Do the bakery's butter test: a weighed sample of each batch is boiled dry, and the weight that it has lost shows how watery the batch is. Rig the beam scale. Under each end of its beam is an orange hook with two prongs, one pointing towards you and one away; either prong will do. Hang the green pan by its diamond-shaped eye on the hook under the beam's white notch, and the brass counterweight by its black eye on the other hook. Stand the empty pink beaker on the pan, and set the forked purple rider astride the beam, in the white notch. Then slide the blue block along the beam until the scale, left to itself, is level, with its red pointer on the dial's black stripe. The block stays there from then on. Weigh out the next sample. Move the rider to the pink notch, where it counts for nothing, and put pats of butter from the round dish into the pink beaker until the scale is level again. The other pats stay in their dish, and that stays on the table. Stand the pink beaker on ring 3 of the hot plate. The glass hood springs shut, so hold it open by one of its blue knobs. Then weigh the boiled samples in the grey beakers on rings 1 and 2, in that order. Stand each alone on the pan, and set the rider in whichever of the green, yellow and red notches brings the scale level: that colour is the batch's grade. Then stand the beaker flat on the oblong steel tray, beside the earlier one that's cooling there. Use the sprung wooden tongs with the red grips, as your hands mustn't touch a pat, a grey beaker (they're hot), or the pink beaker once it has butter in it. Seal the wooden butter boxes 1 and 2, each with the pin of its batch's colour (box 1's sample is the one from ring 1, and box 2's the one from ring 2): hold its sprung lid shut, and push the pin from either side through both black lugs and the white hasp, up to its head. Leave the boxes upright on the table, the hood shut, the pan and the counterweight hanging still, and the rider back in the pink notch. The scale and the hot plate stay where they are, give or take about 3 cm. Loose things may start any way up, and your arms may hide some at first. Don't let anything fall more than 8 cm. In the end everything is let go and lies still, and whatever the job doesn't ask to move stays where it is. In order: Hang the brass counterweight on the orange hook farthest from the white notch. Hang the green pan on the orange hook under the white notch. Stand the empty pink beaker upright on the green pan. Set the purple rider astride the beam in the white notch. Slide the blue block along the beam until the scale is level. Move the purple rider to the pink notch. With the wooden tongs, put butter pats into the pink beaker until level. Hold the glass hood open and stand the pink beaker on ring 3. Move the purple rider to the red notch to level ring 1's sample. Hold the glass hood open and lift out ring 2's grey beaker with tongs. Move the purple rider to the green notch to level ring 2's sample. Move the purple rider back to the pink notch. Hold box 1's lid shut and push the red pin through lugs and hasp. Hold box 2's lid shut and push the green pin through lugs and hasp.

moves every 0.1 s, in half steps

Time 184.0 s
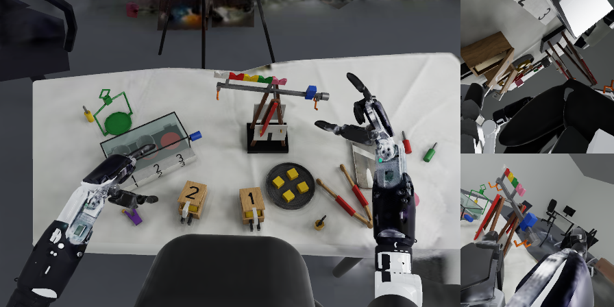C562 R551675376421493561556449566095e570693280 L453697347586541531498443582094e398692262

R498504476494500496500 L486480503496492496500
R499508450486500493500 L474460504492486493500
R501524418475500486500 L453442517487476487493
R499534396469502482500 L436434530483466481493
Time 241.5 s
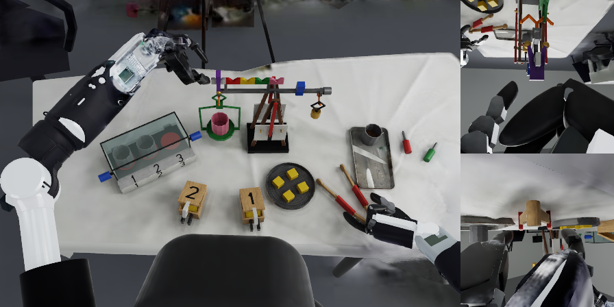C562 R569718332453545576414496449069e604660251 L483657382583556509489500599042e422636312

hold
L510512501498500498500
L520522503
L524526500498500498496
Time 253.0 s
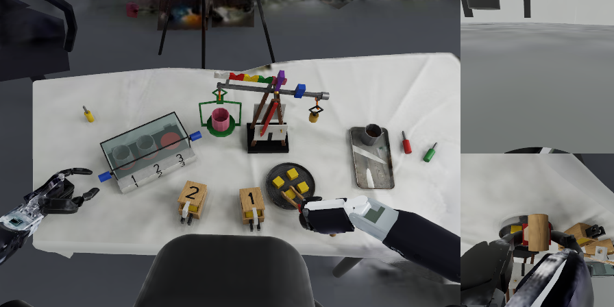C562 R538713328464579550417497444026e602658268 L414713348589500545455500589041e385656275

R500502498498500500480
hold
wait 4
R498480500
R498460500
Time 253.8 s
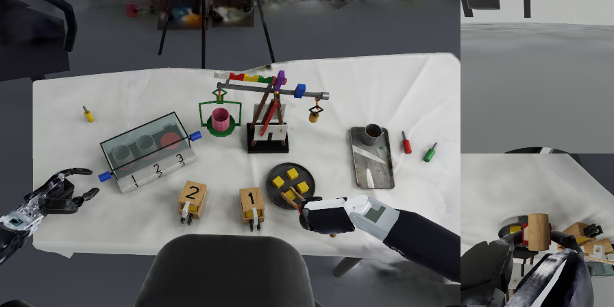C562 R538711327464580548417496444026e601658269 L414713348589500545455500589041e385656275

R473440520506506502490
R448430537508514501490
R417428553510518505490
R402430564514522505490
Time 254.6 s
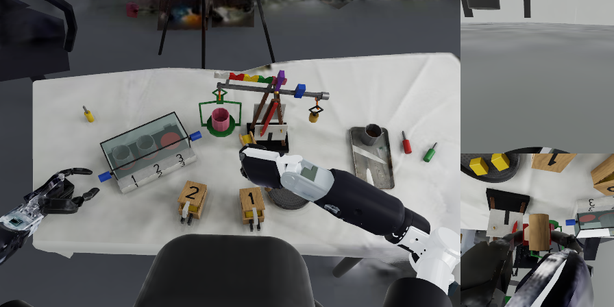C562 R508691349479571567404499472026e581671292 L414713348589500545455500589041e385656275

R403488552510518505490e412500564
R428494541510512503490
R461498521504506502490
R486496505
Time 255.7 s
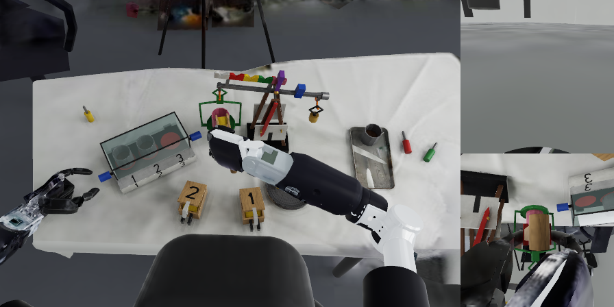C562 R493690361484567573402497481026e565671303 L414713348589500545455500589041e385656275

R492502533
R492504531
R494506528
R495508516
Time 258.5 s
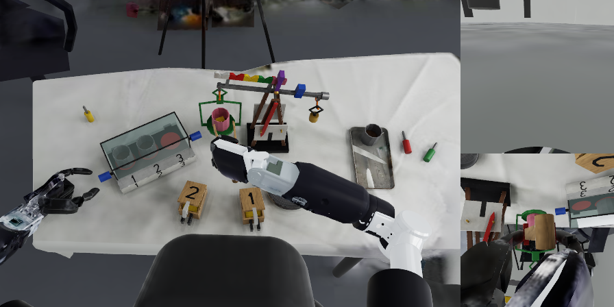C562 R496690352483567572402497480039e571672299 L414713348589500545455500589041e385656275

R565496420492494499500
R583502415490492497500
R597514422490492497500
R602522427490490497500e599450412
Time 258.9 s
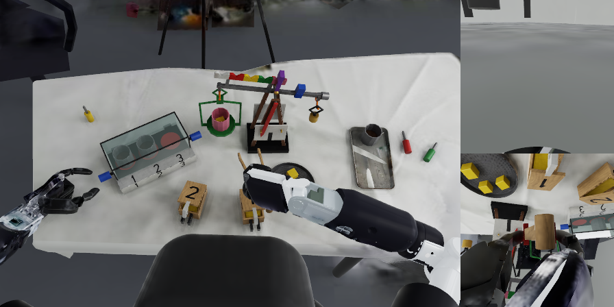C562 R509690337479571567404496474039e586670287 L414713348589500545455500589041e385656275

R609534443490490497500e590436406
R613544455488490495500
R610554473488492493500
R607558487488492495500
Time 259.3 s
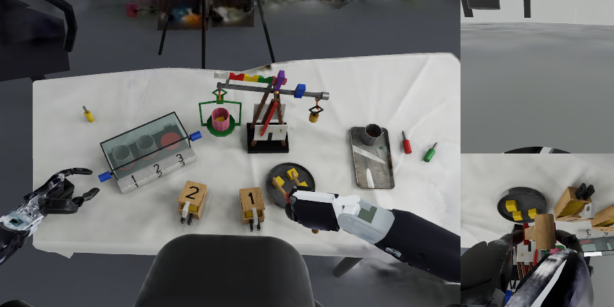C562 R533699327474577558407495464039e602657268 L414713348589500545455500589041e385656275

R584554501490496497500
R565544508494498496500
R530522504
R510508501
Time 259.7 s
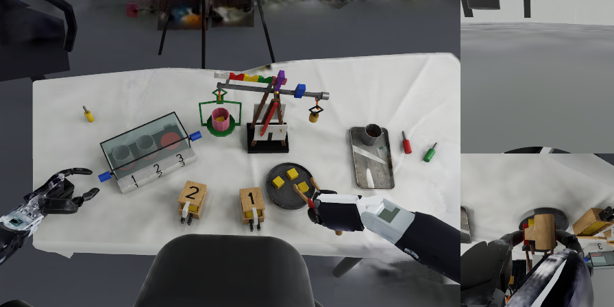C562 R544706328474580554408495462039e604653264 L414713348589500545455500589041e385656275

hold
hold
R498514506
R495528510498498502500
R493528510
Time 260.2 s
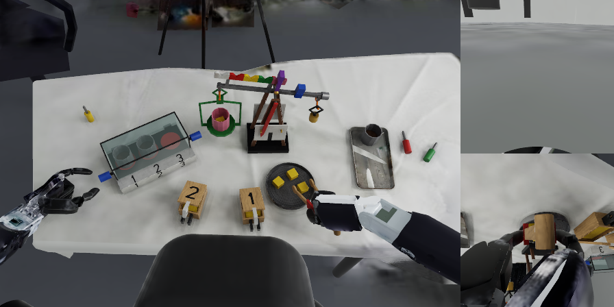C562 R544709329473580554408495462039e603655265 L414713348589500545455500589041e385656275

R493524512
R495516510502500500496
R494508506
R494502502500500500477
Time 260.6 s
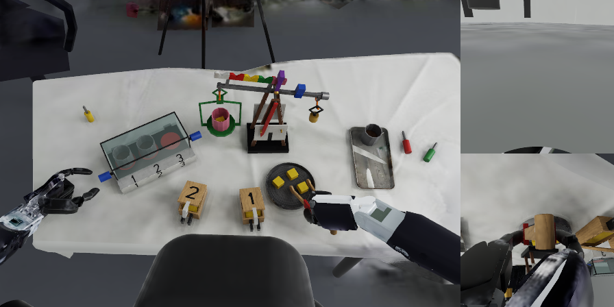C562 R543713330473580554408495462035e602658266 L414713348589500545455500589041e385656275

R494498500500500500478
R496498500500500500473
R498498500500500500479
R498498500500500500479
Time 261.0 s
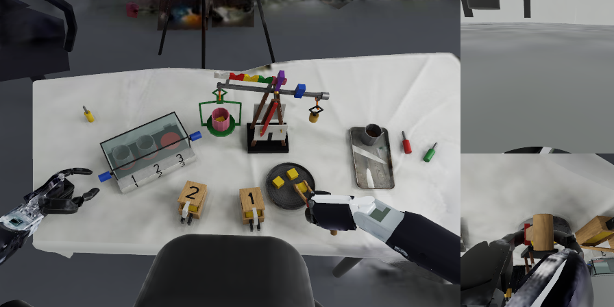C562 R542713330473580554408495462027e602658266 L414713348589500545455500589041e385656275

R498498500500500500479
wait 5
R500482500
R500464500
R480448499504502500490
R455440493506506502490
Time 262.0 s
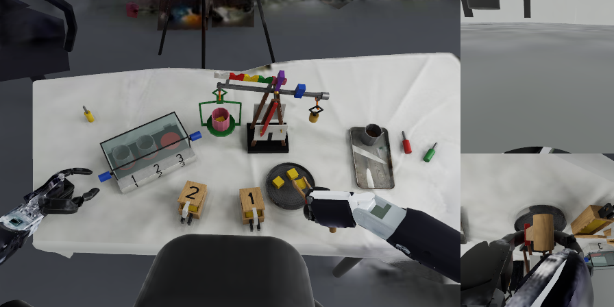C562 R539705330474580555407495464027e602657268 L414713348589500545455500589041e385656275

R424436499510508503490
R402436508512510503490
R390442527512508505490
R388450541512508505490
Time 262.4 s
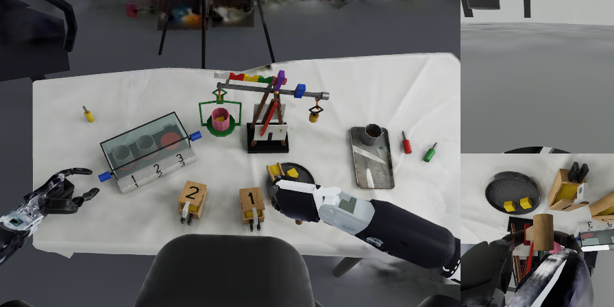C562 R521694333479575563404496472027e594664279 L414713348589500545455500589041e385656275

R394464559512508505490
R396472569512508505490
R407484576510508505490
R413492580508508503490
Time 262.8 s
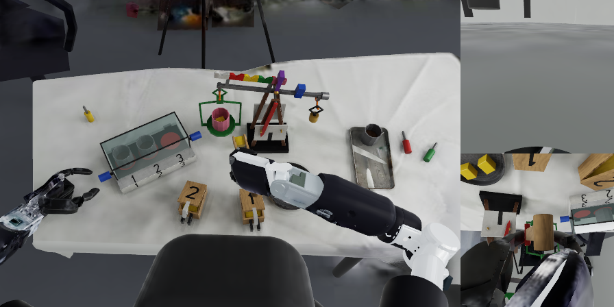C562 R501690348482569570402496479027e577671295 L414713348589500545455500589041e385656275

R434500566506506502490
R451500551506504502490
R476502528
R490500507
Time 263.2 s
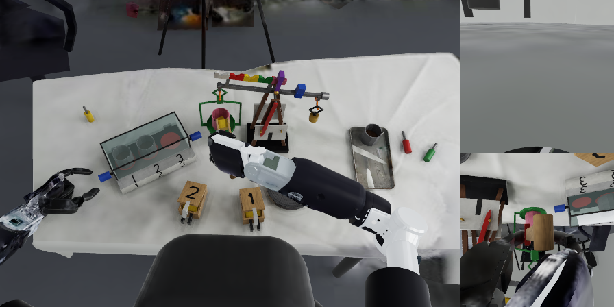C562 R493690357483567573402496481027e567671302 L414713348589500545455500589041e385656275

hold
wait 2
R499502516
R496504528
R494504532
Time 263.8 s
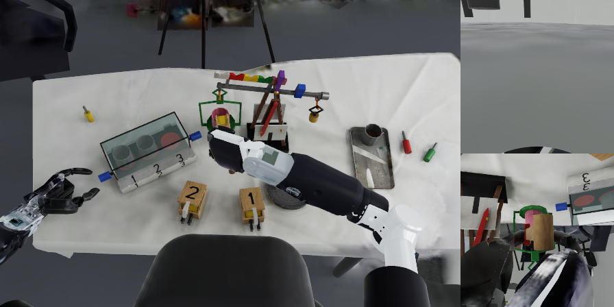C562 R493690360483567573402496481027e566671303 L414713348589500545455500589041e385656275

R494504532
R494506530
R494506528
R497508516
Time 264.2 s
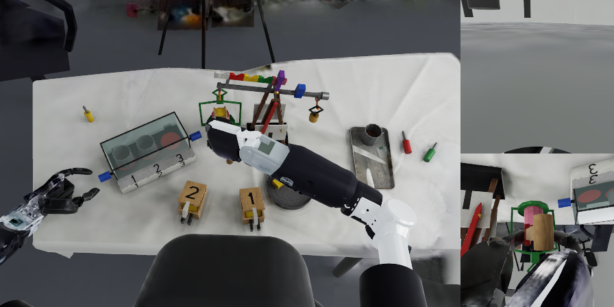C562 R492692366483567573402496481027e563669305 L414713348589500545455500589041e385656275

R498508504
R500506500
hold
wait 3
R502502500498500500514
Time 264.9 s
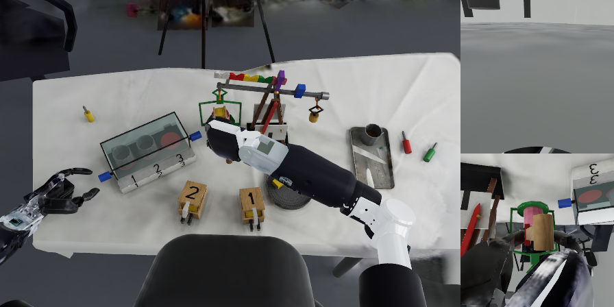C562 R491692367483567573402496481027e562669305 L414713348589500545455500589041e385656275

R500502500498500500510
R500500500500500500505
hold
hold
hold
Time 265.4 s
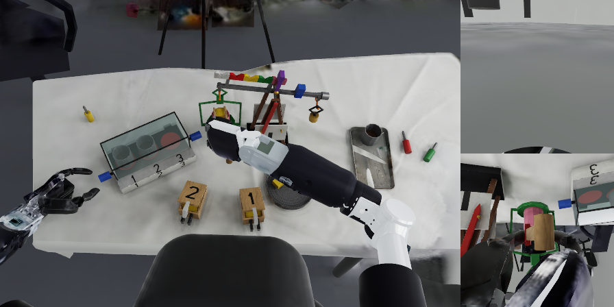C562 R492693367483567572402496481028e562669305 L414713348589500545455500589042e385656275

R502500500500500500516
R504500500500500500516
R504500502500500500509
hold
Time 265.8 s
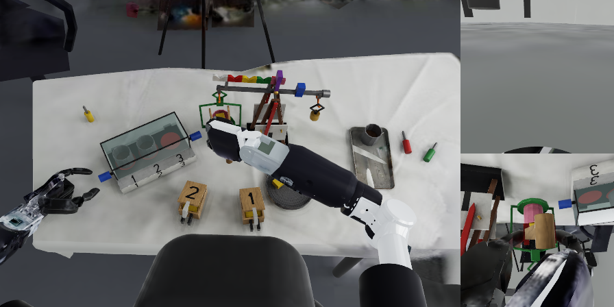C562 R492693367483567572402496481038e563669305 L414713348589500545455500589042e385656275

hold
hold
hold
hold
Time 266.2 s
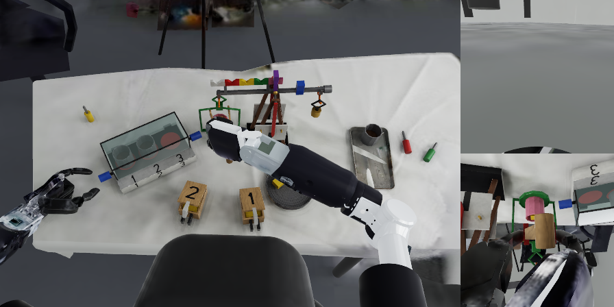C562 R492693367483567572402496481039e563669305 L414713348589500545455500589042e385656275

hold
hold
hold
hold
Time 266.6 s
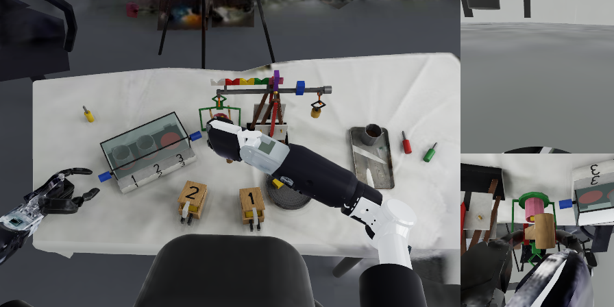C562 R492693367483567572402496481039e563669305 L414713348589500545455500589042e385656275

hold
hold
hold
hold
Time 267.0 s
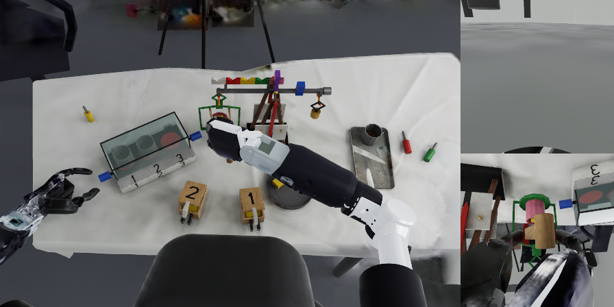C562 R492693367483567572402496481039e563670304 L414713348589500545455500589042e385656275

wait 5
R503500478
R505500458
R507504447
R509506445
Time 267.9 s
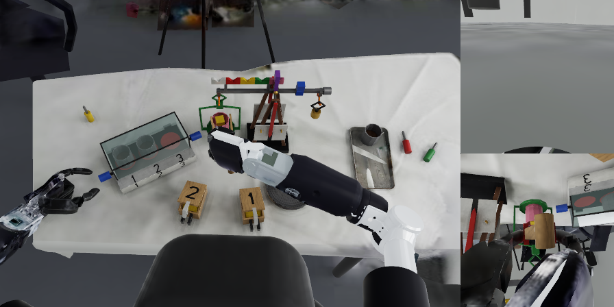C562 R493692359483566573402495481039e566672302 L414713348589500545455500589042e385656275

R501530456504504500508
R496554468512506501508
R491564479514506503509
R489564487512508503507
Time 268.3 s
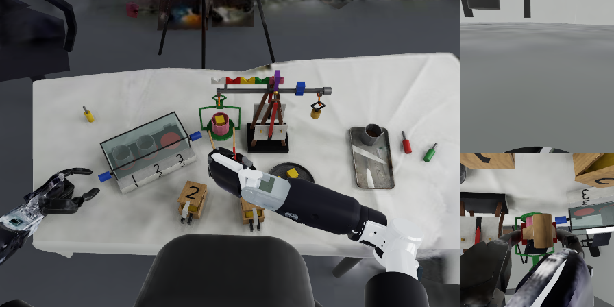C562 R492701354486558580401496486046e568677298 L414713348589500545455500589042e385656275

R494540492506504502505
R496514494
hold
hold
R499504514 L512500507
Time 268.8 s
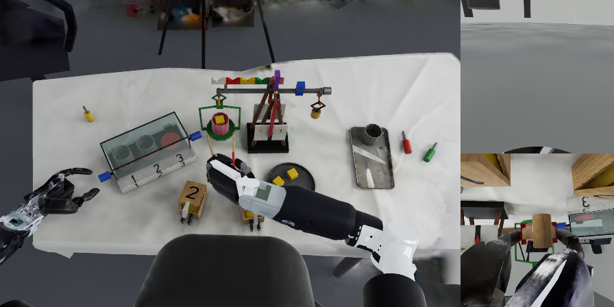C562 R492705354486557581401496486047e567679297 L414713348589500546454500589042e385657276

R498506528500502500500 L523500513
R496502534 L531498514
R494502532 L531496516
R494500530 L523496511502500500488
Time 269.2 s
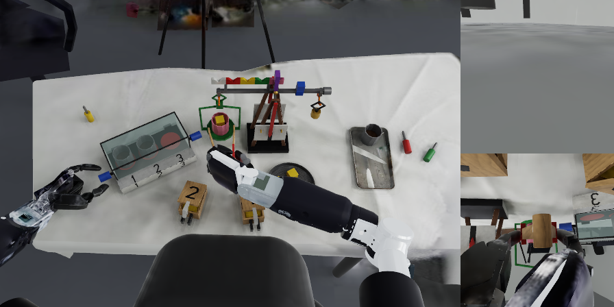C562 R492706360487558581401496487047e564678299 L420713351589500546454500589042e386657277

R494500526500502500500 L514498507502500500488
R494498526 L506498504500502500477
R494498524 L504498502500502500481
R495498514500500502491 L500498502500500502481
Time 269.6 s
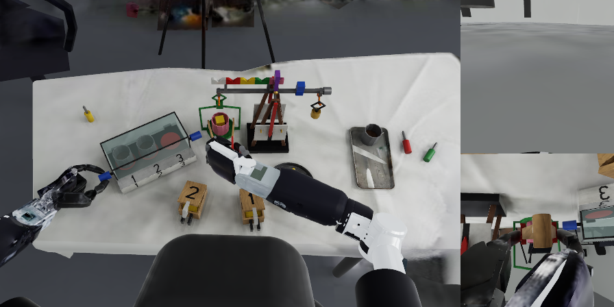C562 R491706366488558581401496488047e561677301 L421713351589500545455500589016e387658278

R494498504500500502491 L500498502500500502488
R494498500500500500473 L500498502500500500491
R494498500500500500475 L500498502500500500491
R496498500500500500468 L500498502500500500491
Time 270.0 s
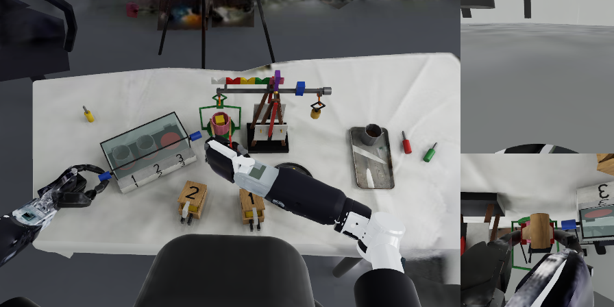C562 R491706366488557581401496488038e561677301 L421713351589500545455500589015e387658278

R496498500500500500468
R498498500500500500468
R498500500
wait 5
R500484500 L497482508
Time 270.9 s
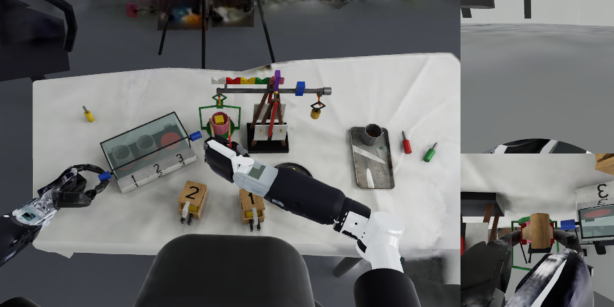C562 R490706366488558581401496489038e561677302 L421713351589501545455501589015e387657278

R500466498 L493466514
R501460490 L489458523
R503466480 L486458529
R505482460 L482462535
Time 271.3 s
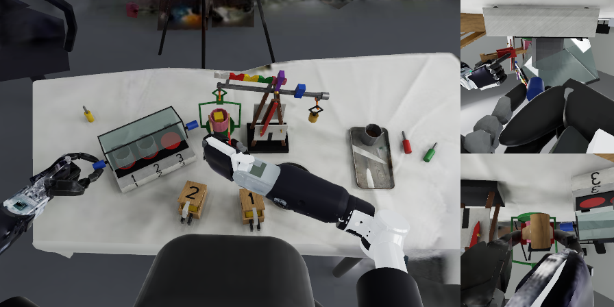C562 R490699364488557581401496489038e562675302 L419706355590501545455501590015e386655278

R506494443 L480466537
R484494443498490500490 L478476539
R459486451498480500490 L479480543
R427502463500468500490 L479488541
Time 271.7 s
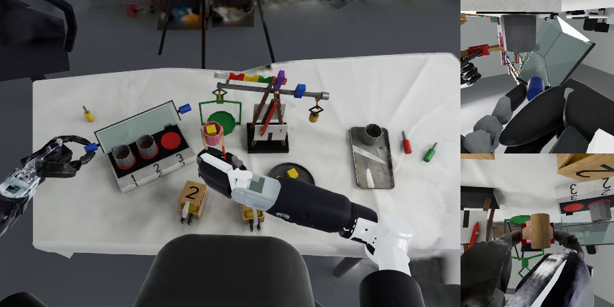C562 R487697353483558580402496483038e564677300 L415700363589500545455501589015e388655281

R402522468500458500490 L478494539
R421534479500468500490 L487498523
R445536485500478500490 L497500508
R473524492500488500490
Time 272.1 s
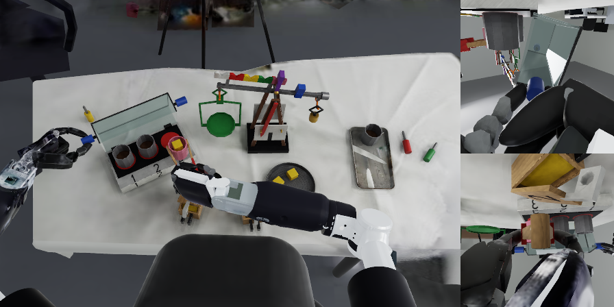C562 R471703348464558573409496459038e556677303 L412700368589500545455500589015e390657285

R492506497
hold
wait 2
R495506512
R490510527502500500490
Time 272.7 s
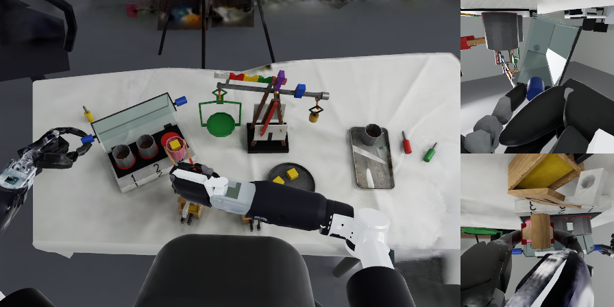C562 R470705350464558573409496458038e554677303 L412700368589500545455500589015e390657285

R486510529
R486508529504500500490
R486506531
R484506529
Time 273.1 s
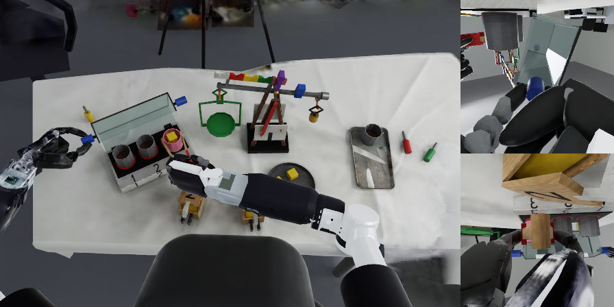C562 R467707356464556574409497458038e550676305 L412700368589500545455500589015e390657285

R486506525
R487508521
R493510510
R496510502
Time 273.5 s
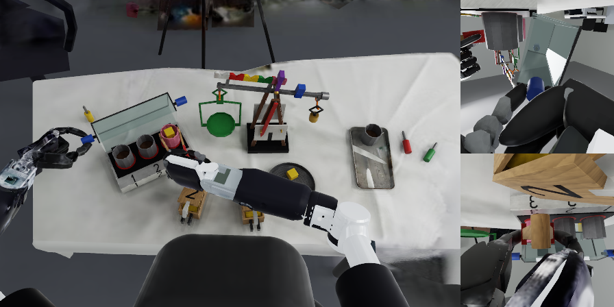C562 R465708360464556575409497459038e547675306 L412700368589500545455500589015e390657285

R498506498
R500504498
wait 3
R500502498498500500508
hold
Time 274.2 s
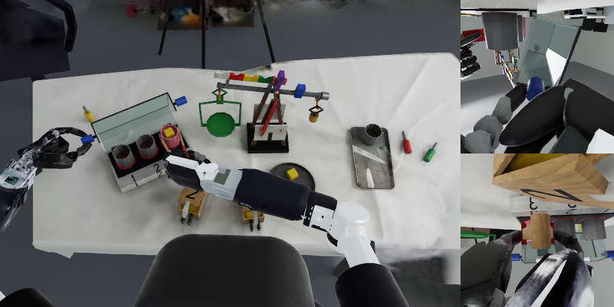C562 R465709360464556574409497458038e546675306 L412700368589500545455500589015e390657285

hold
hold
hold
R502500500500500502520
